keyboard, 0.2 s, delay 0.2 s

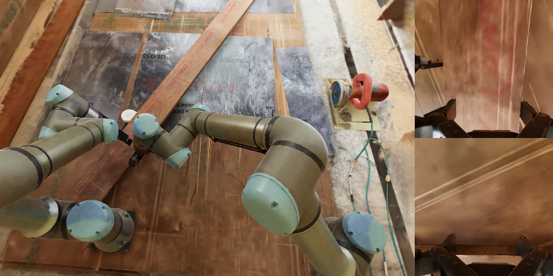R -276 943 425, -28 95 13, -48 -3 -88, 88. L -354 924 475, 42 90 -7, -81 41 43, 88. Camera 992, -1 88 47, 100 1 0

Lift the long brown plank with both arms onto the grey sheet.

R> w1 L> x1
